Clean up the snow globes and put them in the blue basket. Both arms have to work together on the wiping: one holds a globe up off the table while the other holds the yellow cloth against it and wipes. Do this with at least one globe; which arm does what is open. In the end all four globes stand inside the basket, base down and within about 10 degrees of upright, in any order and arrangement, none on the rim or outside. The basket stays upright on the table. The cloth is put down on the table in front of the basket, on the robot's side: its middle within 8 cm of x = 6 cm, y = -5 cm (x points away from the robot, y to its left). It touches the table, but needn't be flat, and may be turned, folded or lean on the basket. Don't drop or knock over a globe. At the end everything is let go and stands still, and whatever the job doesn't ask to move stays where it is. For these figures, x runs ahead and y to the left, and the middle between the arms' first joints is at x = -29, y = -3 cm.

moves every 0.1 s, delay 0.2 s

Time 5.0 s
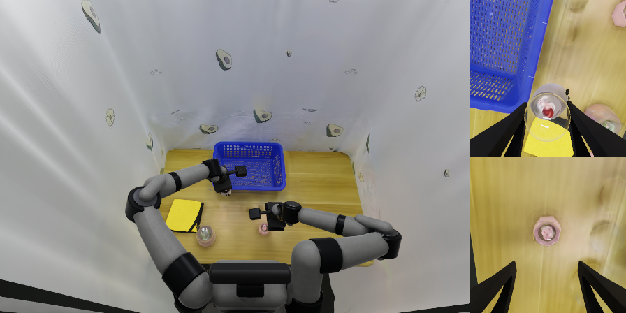C559 R538802348481598498493501600067e611714306 L493782389519598504519500402043e445690325

Re496489503 L512541537499514499490
R498498501 L510562519497513499490
R498499501 L508569509498513499490
L509560502498509499490
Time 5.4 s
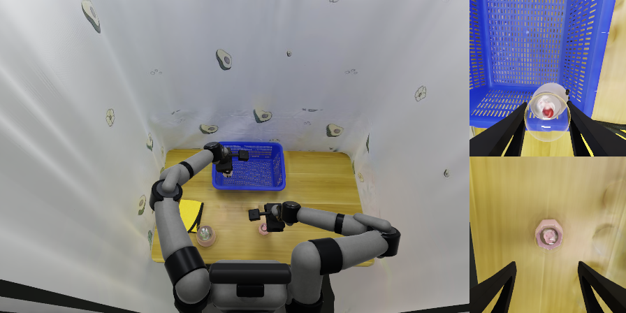C559 R538802348481598498493501600067e610713307 L494795408519598502501502400043e456701334

L509548501498504499490
L509530502
Re496491503 L508517502
Re496491503 L506506500
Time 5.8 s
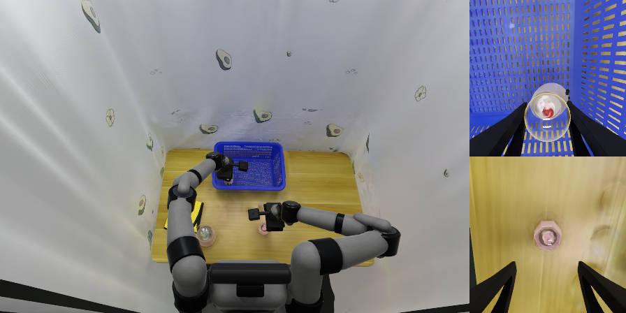C559 R537802348480598498492500600067e610712307 L495816410519598499493500400043e463716338

R500499502 L505501499
L504500499
L504500499
L504500499
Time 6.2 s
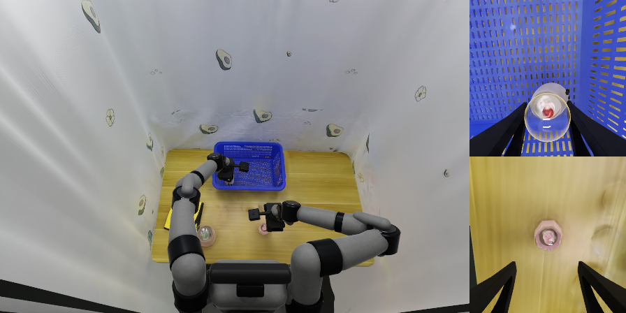C559 R538802348480598498492500600067e609711308 L496817410519598499493501400043e465718338

L504500499
L502500499
hold
hold
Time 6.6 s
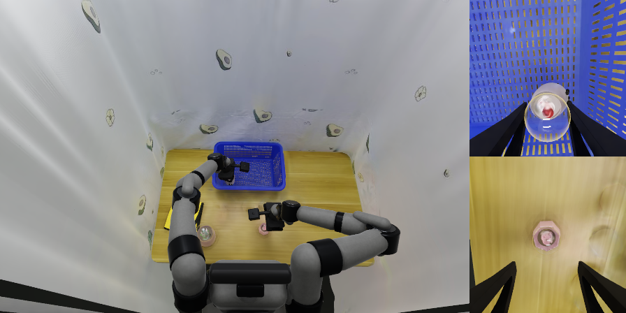C559 R538802349480598499492500600067e609711308 L497817410519598499492500400043e465718338

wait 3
R497513499
R494526499
R491534497
R491535496
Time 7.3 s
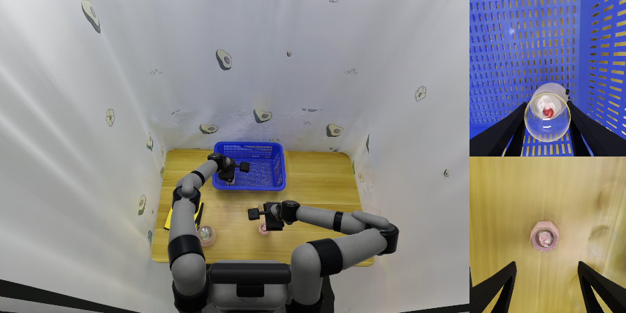C559 R536808349480598499493499600067e608715310 L497817410520598499492500400043e465718338

R493526498
R495518498
R497508499
R499503500
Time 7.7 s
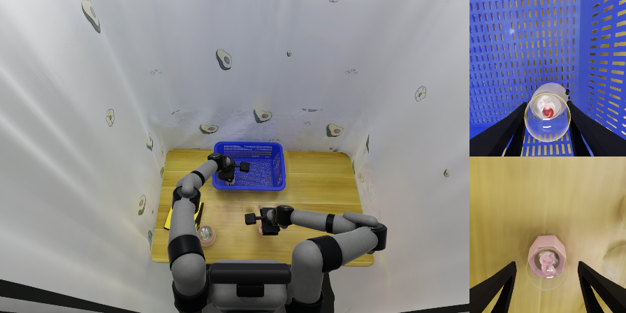C559 R534817348480598498493500600067e606722313 L497817410520598499492500400043e465718338

hold
hold
R500500500500500500460 L501500500500500500526
R500500500500500500460 L500500500500500500526
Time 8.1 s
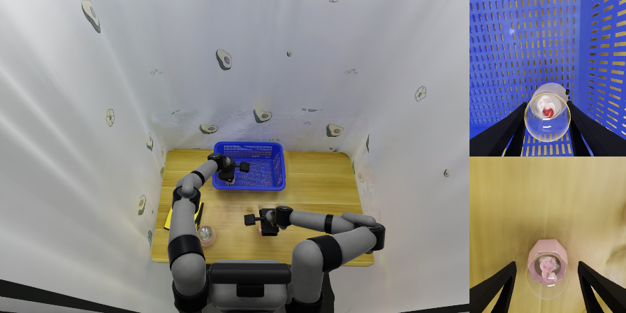C559 R534817348480598499493500600067e606722313 L497817410520598499492500400043e465718338

R500500500500500500460 L500500500500500500523
R500500501500500500460 L500500500500500500505
R500500501500500500460
R500500499500500500460
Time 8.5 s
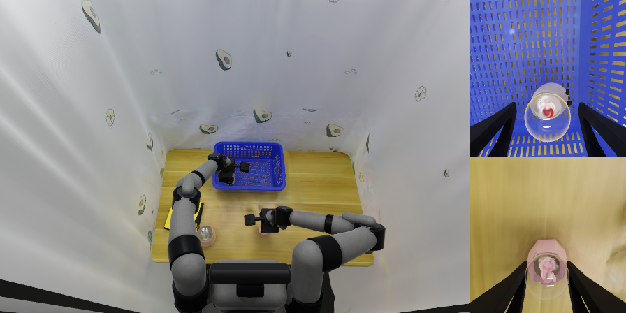C559 R534817348480598499493500600042e606722313 L497817410520598499492500400067e465718338

hold
R501482500 L498489500
R501464501500501500490 L497478500
R501446510500503500490 L490463502
R506438523501506499490 L481454504501498501500
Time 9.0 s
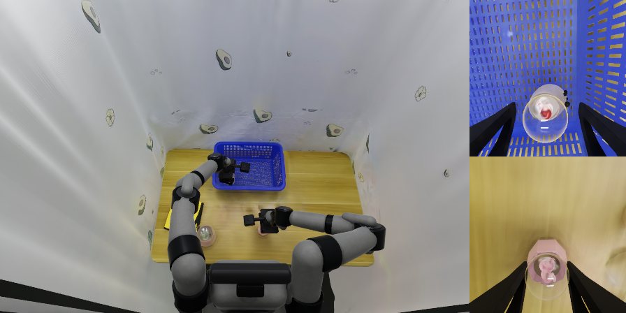C559 R532812346479598497491501600042e606719313 L498814409521598498490500400067e463715338

R505446538501506499490 L467451503501496502500
R504458548500506499490 L458450502501495503500
R505474559500506499490 L446459501500494503500
R499483560499505500490 L441468501500494503500
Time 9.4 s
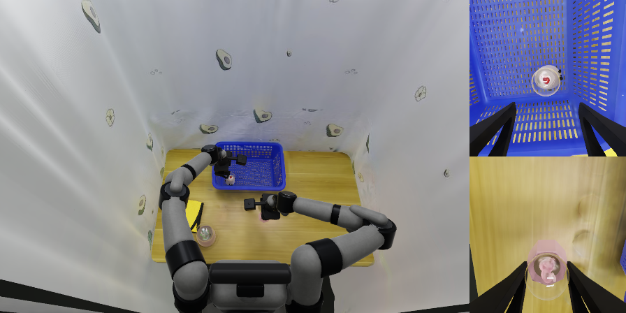C559 R535790364480598500501500600042e604710315 L486793410519598499494501400067e454703334

R497488563500505500490 L436479499500495503500
R495487564501504500490 L437487496500496502500
R494491564501503501490 L439489496500496502500
R494495564500504501490 L439490497500496502500
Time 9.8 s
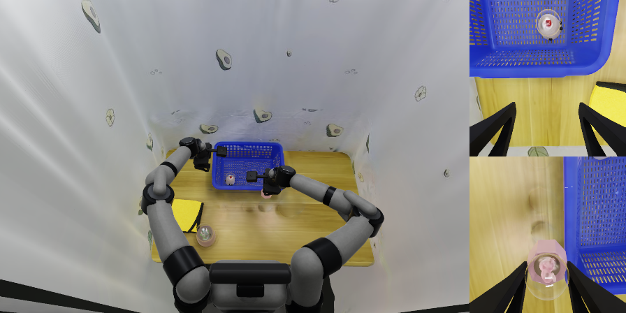C559 R536787386481598500509501600042e597711323 L466785410517599500499501400067e446696329

R494514553500504501490 L451491499500496502500
R492530542500503501490 L465494499500497501500
R492550522499503501490 L484497500
R493562507498503501490 L496498501
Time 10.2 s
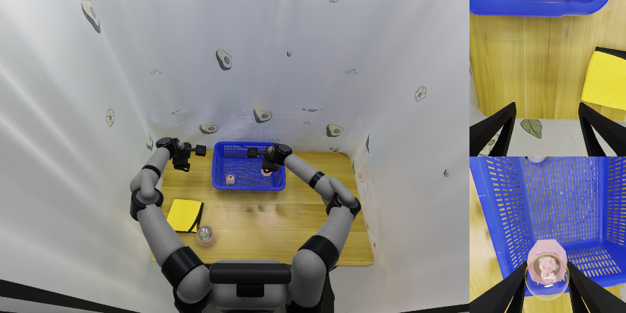C559 R536793413481598505517498599042e583720333 L446782409515599501504500400067e441695325

R495554500
R495540500
R497521503
R495510505
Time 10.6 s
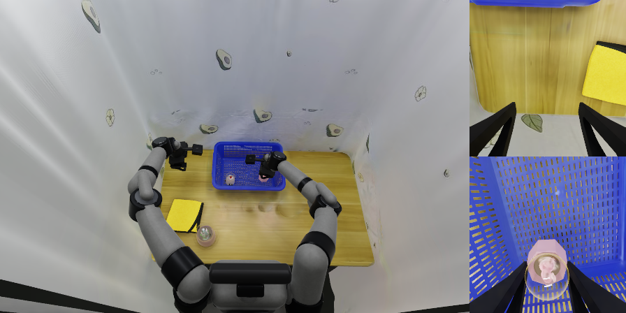C559 R536815411481598501519502598042e577729335 L446781409515599501503500400067e441695325

R497504503
R498500502
hold
hold
